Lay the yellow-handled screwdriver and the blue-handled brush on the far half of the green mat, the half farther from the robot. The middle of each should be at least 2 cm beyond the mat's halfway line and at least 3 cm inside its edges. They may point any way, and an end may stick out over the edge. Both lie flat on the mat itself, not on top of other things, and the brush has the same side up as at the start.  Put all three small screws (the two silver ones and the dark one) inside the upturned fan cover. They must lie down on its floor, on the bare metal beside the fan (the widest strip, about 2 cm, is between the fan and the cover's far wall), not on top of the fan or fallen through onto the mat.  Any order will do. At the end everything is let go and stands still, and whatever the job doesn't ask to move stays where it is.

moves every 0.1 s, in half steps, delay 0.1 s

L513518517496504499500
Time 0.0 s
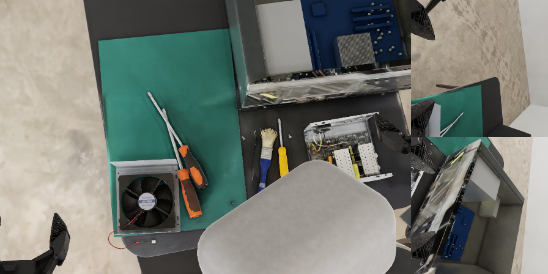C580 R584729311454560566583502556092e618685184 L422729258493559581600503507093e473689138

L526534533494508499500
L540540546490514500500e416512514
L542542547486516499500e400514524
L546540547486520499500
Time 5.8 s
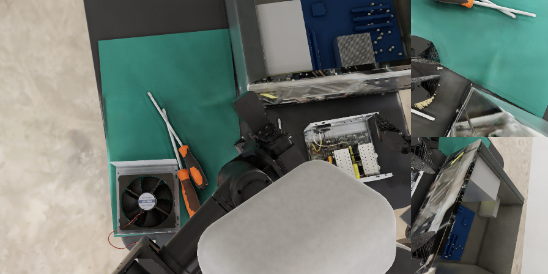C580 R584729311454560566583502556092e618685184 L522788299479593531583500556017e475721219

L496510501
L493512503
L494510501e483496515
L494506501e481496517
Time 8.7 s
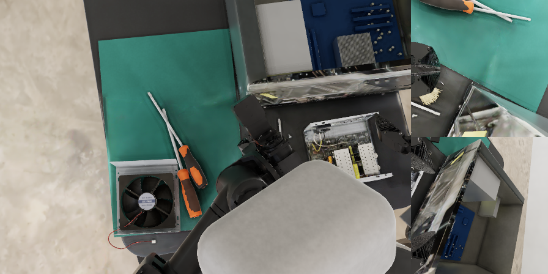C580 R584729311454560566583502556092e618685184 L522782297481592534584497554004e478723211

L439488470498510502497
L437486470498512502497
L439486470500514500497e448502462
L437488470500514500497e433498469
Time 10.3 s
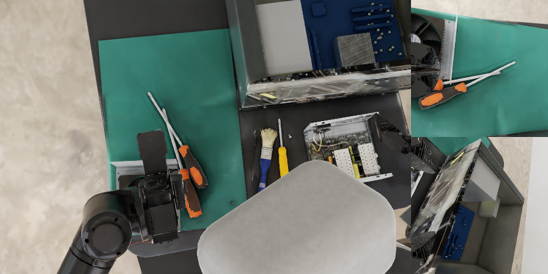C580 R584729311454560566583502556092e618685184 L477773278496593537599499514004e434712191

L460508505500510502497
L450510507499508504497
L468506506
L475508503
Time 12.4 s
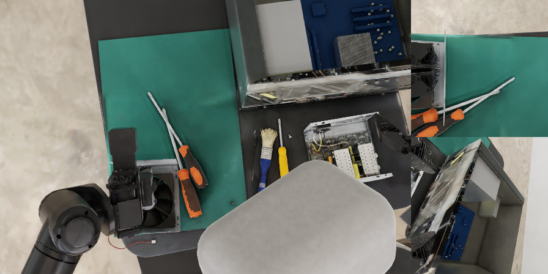C580 R584729311454560566583502556092e618685184 L464779280498593537600500506003e425706191

hold
L500508502
L499518504
L499524504
L501524504
L502518502
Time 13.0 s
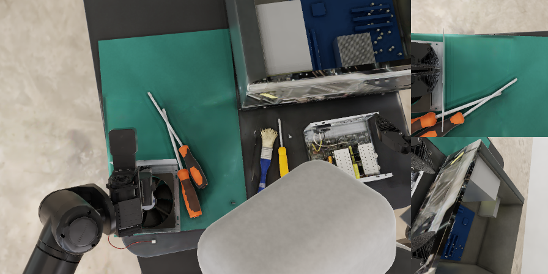C580 R584729311454560566583502556092e618685184 L463782281497593537600500506003e426706191

L504512501
L504506503500502498514
L504502501500502498513
L500500500500500500511
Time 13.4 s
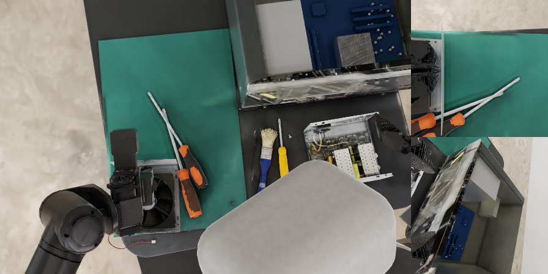C580 R584729311454560566583502556092e618685184 L463785281499593538600500505008e426707191

hold
hold
hold
hold
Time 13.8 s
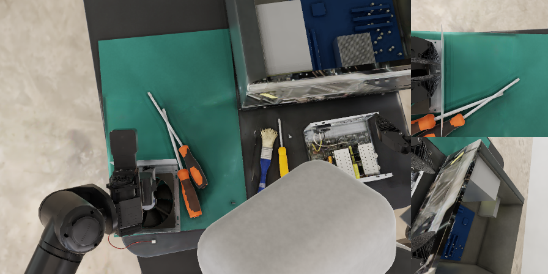C580 R584729311454560566583502556092e618685184 L463785281498593538600500505016e426707191

hold
L500488498
L501478494
L500460492
L498448487
L497464495
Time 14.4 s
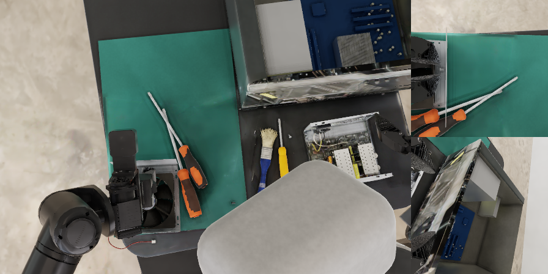C580 R584729311454560566583502556092e618685184 L464779279499593537600499506016e425706190

L494488501
hold
hold
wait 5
L516480493500510500500
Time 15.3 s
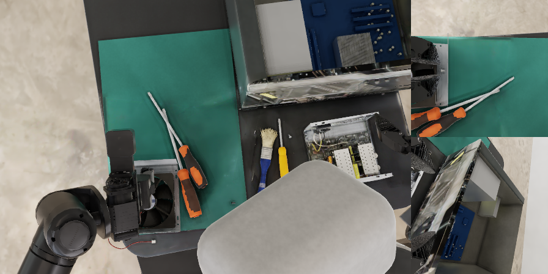C580 R584729311454560566583502556092e618685184 L463776279498593537600500505016e424705190

L531458486500520500500
L543454486502530500500
L546464484502536502500
L552476481502540500500
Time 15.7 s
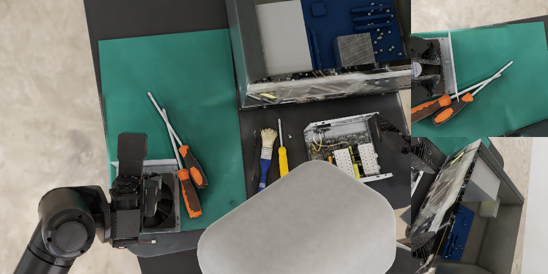C580 R584729311454560566583502556092e618685184 L470770276504593537599500489016e422703192

L554482482502540500500
L555488480502540500500
L561490481502540500500
L563496481500540500500e492492543
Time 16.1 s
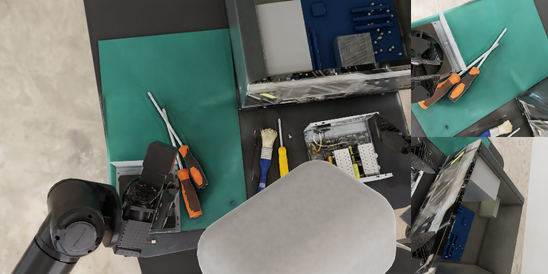C580 R584729311454560566583502556092e618685184 L480767271514593535592500462016e421703197

L562500483500540498500e489490549
L554506482502540500500
L557510480502540500500
L563514481500540500500e503496549
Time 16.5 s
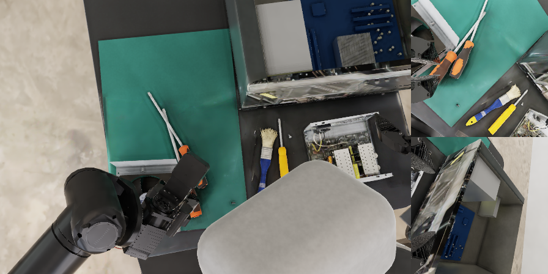C580 R584729311454560566583502556092e618685184 L491768267523593529578500438016e420702205

L560516483500542500500e497488558
L556522484502542500500
L556524482502542500500
L552528483500538500500
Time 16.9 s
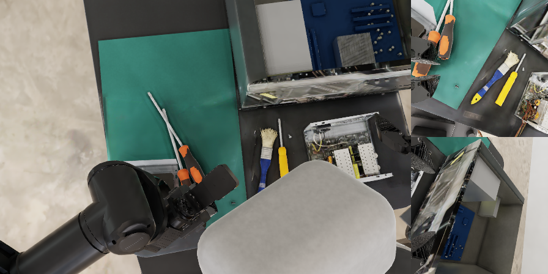C580 R584729311454560566583502556092e618685184 L502772264530593522557501418016e421701215

L541528489500532498500e494470562
L528526491500526500500e493470556
L513526496500518502500
L515522499500510500500
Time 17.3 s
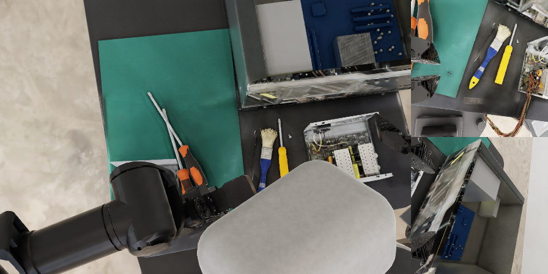C580 R584729311454560566583502556092e618685184 L509777262535592515539500408016e420697225

L510520500500506500500
L510516500500506500500
L510512502
L510508500502504500500
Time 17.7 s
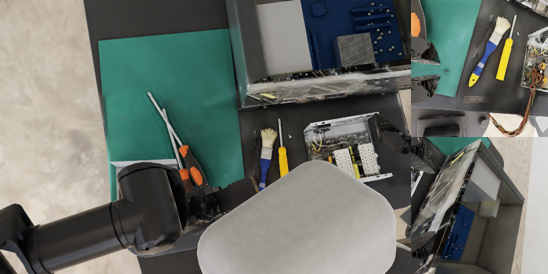C580 R584729311454560566583502556092e618685184 L511781262535593513535500406016e421696228

L508508500e503492519
L508510501500504500500e503490519
L506510503
L506506501
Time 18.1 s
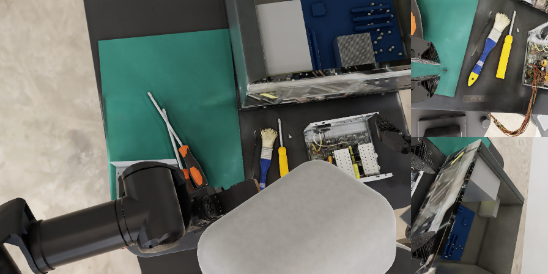C580 R584729311454560566583502556092e618685184 L512783262535593513533500406016e421695230

L506502501
hold
L504500501
hold
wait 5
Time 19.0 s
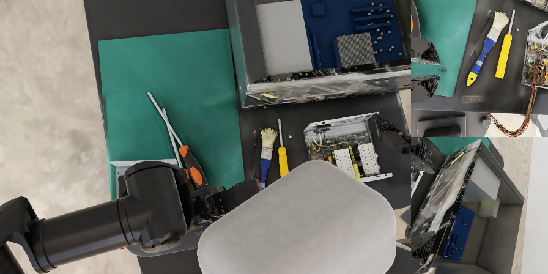C580 R584729311454560566583502556092e618685184 L513783262535593513533501406016e422696231

L502504500
L504508501
L504510499
L505510497
L504510499
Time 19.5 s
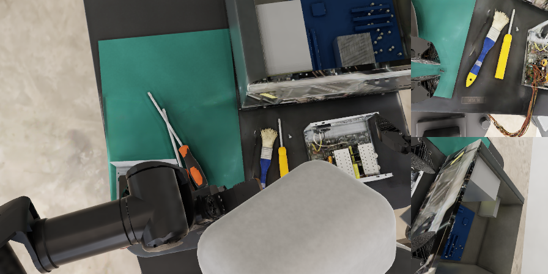C580 R584729311454560566583502556092e618685184 L513785263535593513533501406016e423696231

L504510499
L504510499498502500500
L505510497
L502508500
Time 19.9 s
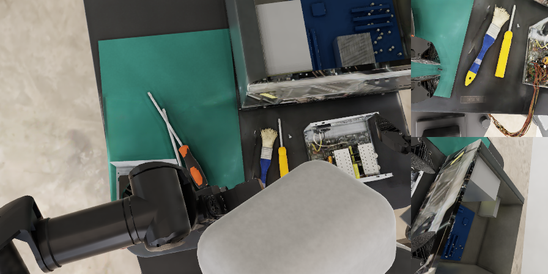C580 R584729311454560566583502556092e618685184 L514787262536593512532500405016e424697231

L504508503
L504510501
L504510499
L503508496
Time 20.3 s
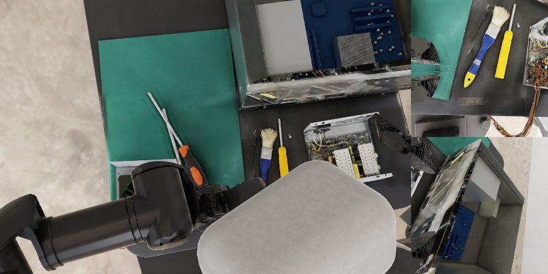C580 R584729311454560566583502556092e618685184 L515788263535593512532500405016e424697232

L500506498
L500506498
L500508498
L500508498
